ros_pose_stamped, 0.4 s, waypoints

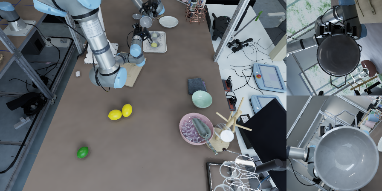R 321 77 234, 2 100 -1, 52 -2 -85, 36. L 422 154 297, -1 -100 0, 50 -1 -87, 48. Camera 413 -1129 1003, -3 57 -82, 100 6 1
right_pose: {position: {x: 0.3205, y: 0.0770, z: 0.2338}, orientation: {x: -0.687, y: -0.183, z: -0.198, w: 0.675}}
right_gripper: {position: 0.0362}
left_pose: {position: {x: 0.4220, y: 0.1542, z: 0.2971}, orientation: {x: 0.187, y: 0.681, z: -0.685, w: 0.177}}
left_gripper: {position: 0.0481}

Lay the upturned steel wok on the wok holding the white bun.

right_pose: {position: {x: 0.3160, y: 0.0803, z: 0.2357}, orientation: {x: -0.683, y: -0.178, z: -0.195, w: 0.681}}
right_gripper: {position: 0.0201}
left_pose: {position: {x: 0.4220, y: 0.1542, z: 0.2972}, orientation: {x: 0.187, y: 0.681, z: -0.685, w: 0.177}}
